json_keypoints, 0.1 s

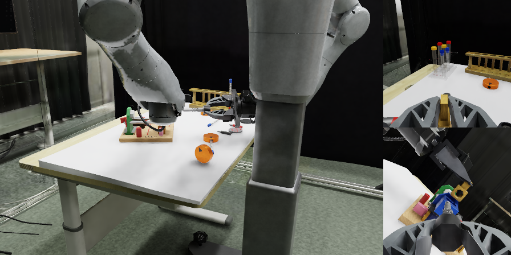R 253 -227 97, 89 46 -1, 37 -70 61, 28. L 381 -170 144, 46 -88 -16, -89 -46 -3, 7. Camera -139 736 389, 41 -85 -32, -90 -43 0
{"right": {"points": [146.2, -282.2, 98.3, 244.1, -210.5, 82.6, 261.6, -243.9, 111.9]}, "left": {"points": [326.1, -64.9, 162.6, 368.8, -176.2, 143.4, 392.7, -163.9, 144.2]}}

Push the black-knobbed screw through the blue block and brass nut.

{"right": {"points": [147.3, -284.4, 96.1, 250.2, -222.3, 89.1, 257.6, -236.3, 101.3]}, "left": {"points": [325.1, -66.3, 161.6, 370.5, -176.2, 142.5, 388.3, -167.1, 143.1]}}
